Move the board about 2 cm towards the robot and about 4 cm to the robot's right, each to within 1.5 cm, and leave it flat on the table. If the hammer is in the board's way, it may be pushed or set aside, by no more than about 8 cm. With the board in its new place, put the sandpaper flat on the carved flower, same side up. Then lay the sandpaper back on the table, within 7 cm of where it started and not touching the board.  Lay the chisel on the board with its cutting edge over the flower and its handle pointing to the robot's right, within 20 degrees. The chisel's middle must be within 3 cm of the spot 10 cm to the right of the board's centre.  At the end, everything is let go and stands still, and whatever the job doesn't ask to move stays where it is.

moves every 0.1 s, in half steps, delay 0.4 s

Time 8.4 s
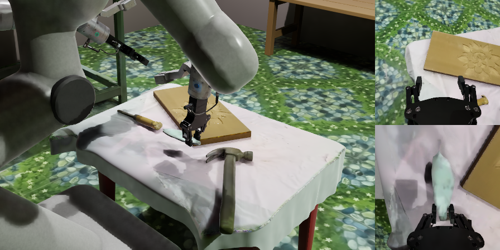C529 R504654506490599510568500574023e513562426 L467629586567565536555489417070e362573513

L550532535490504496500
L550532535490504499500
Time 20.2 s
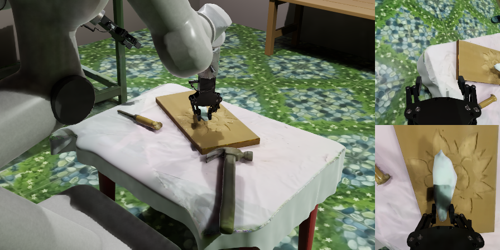C529 R512653536496599513597500524024e500565453 L457626616571569514547469417070e365566543

R463504441499470501500
R472506449499478501500
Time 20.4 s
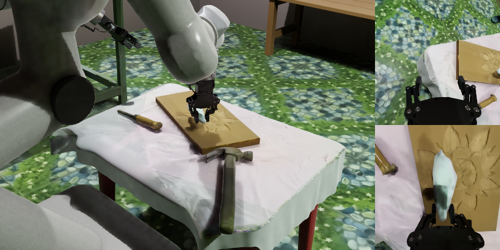C529 R509653531495599514594500534024e502566448 L457626616571569514547469417070e365566543

R472508449500478500500
R466508446500472500500
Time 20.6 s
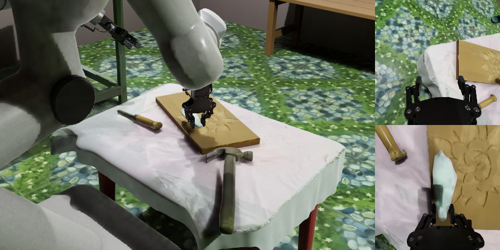C529 R507653527495599513591499541024e503567442 L457626616571569514547469417070e365566543

R470510448497478500500
R483520472499490501500
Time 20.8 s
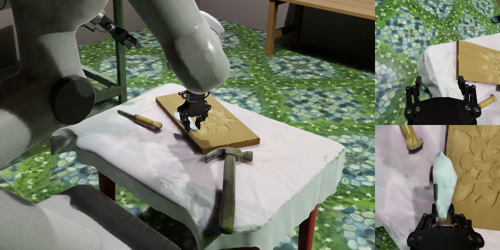C529 R504654521493599512587500549024e505566438 L457626616571569514547469417070e365566543

R491532486
R493534487
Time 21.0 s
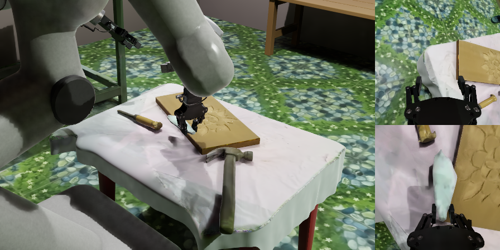C529 R500654516492599512582499557024e506566434 L457626616571569514547469417070e365566543

R490526493
R492520494
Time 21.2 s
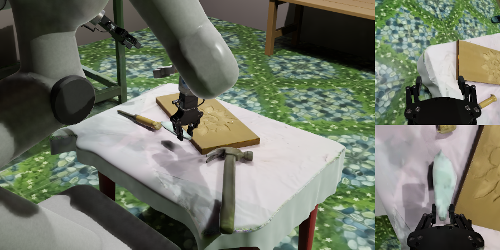C529 R499656514492599512579499561024e506566431 L457626616571569514547469417070e365566543

R493518496499498501500
R494516494
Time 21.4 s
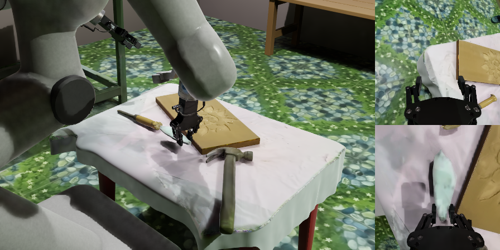C529 R499659512492599511579499561024e505567431 L457626616571569514547469417070e365566543

R494516497
R494516497
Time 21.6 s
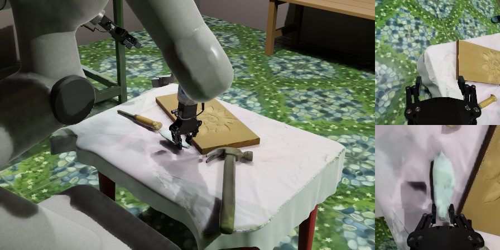C529 R498661512492599511579500561024e504567431 L457626616571569514547469417070e365566543

R493514496
R496508496
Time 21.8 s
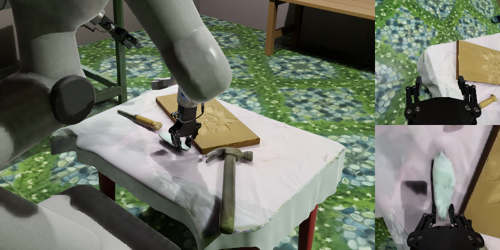C529 R498663512491599511579500562024e504568432 L457626616571569514547469417070e365566543

R497504497
R496502499
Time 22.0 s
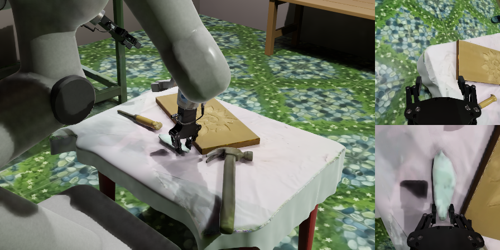C529 R498664512492599511579500562024e503568432 L457626616571569514547469417070e365566543

R496502499
R496502499
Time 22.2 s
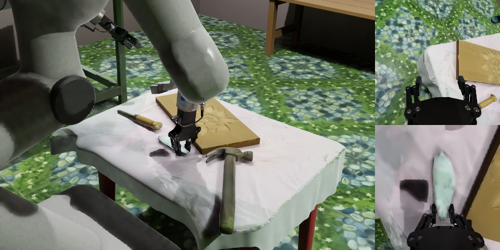C529 R498665511492599511579500562024e503568432 L457626616571569514547469417070e365566543

hold
hold
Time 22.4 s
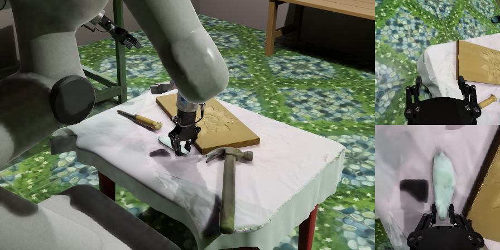C529 R498665511491599511579500562024e503568432 L457626616571569514547469417070e365566543

hold
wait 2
R500500500500500500525
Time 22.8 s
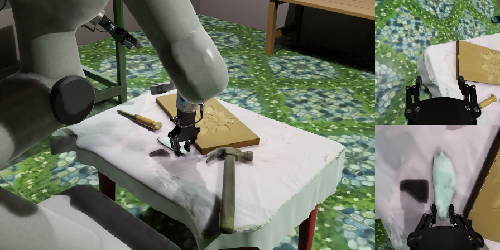C529 R497665511491599511579500562024e503568432 L457626616571569514547469417070e365566543

R500500500500500500525
R500500500500500500517
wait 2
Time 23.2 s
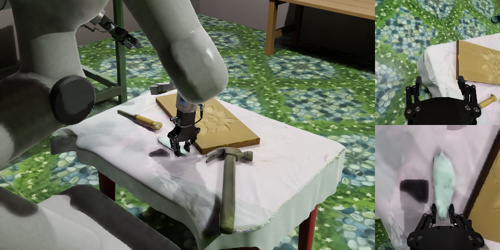C529 R497665511491599511579500562030e503568432 L457626616571569514547469417070e365566543

hold
hold
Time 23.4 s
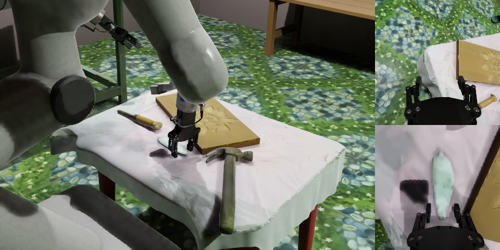C529 R498665511491599511579500562047e503568432 L457626616571569514547469417070e365566543

R499476499
R499454499
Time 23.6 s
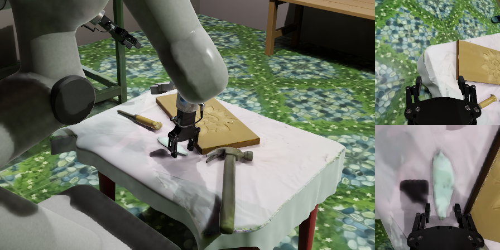C529 R498665511491599511579500562047e503568432 L457626616571569514547469417070e365566543

R487438524506496503500
R475432551510490504500
R466458565510490504500
R463484568510492504500
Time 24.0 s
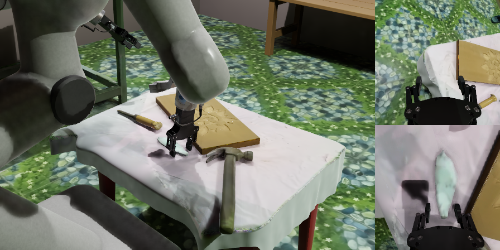C529 R496661511490599510579502562047e504568431 L457626616571569514547469417070e365566543

R463496562508492506500
R465496561507494504500
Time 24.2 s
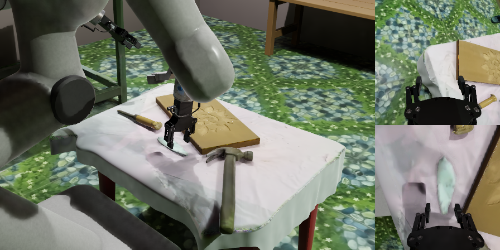C529 R493655514488598512577502564047e505567432 L457626616571569514547469417070e365566543

R465496564507494504500
R463496565508492506500
